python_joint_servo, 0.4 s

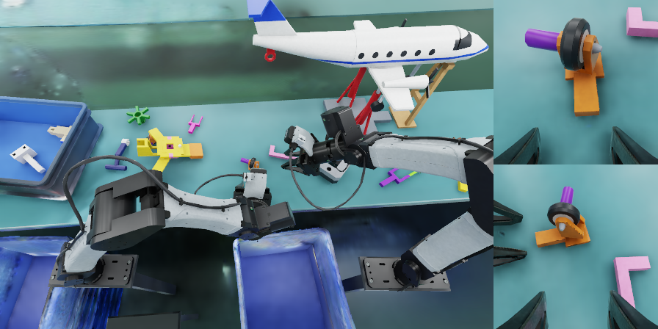R joints 32 97 50 -3 -33 -33, 293 -112 75, 17 75 -64, 97 -23 0, 43. L joints -77 131 82 -23 -58 -64, 239 -8 15, 86 3 -51, -2 -100 -8, 48. Camera -85 -3 714, 49 1 -87, 1 -100 -1
right.servo_j([0.551, 1.694, 0.871, -0.054, -0.577, -0.577])
right.gripper.move(0.043)
left.servo_j([-1.349, 2.285, 1.436, -0.407, -1.005, -1.112])
left.gripper.move(0.048)

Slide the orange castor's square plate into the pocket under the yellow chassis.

right.servo_j([0.592, 1.670, 0.816, 0.076, -0.478, -0.445])
right.gripper.move(0.052)
left.servo_j([-1.339, 2.056, 1.339, -0.548, -0.922, -0.985])
left.gripper.move(0.089)
